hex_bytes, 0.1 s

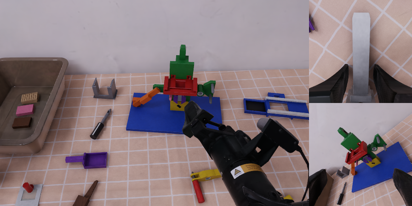R 98 386 311, -20 23 95, 73 68 -2, 100. L -419 523 239, -12 99 -10, -62 1 78, 38. Camera 543, -2 73 68, 100 3 0

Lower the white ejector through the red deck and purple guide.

800800800800800800000800800800800800800A07
